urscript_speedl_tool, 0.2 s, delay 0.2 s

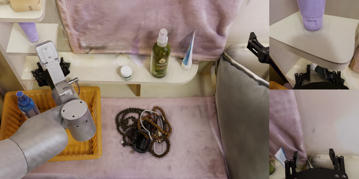R 291 566 445, -11 26 96, 99 0 11, 71. L -242 772 513, -47 33 82, 87 -1 50, 31. Camera 894, 0 87 49, 100 0 0

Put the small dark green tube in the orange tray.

speedl(in_tool([0.000, 0.000, 0.000, 0.00, 0.00, 0.00]), a=5) # right
rq_move(0) # right
speedl(in_tool([0.033, 0.012, 0.002, -0.02, 0.05, -0.05]), a=5) # left
rq_move(147) # left
